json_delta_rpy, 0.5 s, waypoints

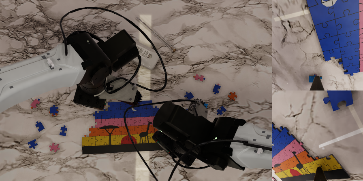R 163 -79 17, 19 36 -91, -56 -72 -40, 0. L 271 84 16, 5 4 -100, -98 20 -4, 0. Camera -2 -4 859, 32 -1 -95, 2 -100 2

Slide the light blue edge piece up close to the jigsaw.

{"right": {"position": {"x": -2.6, "y": -5.7, "z": -4.9}, "rotation": {"roll": -1.5, "pitch": 0.9, "yaw": 0.0}}, "left": {"position": {"x": -21.0, "y": -25.1, "z": 2.7}, "rotation": {"roll": -2.1, "pitch": 3.0, "yaw": 0.8}}}
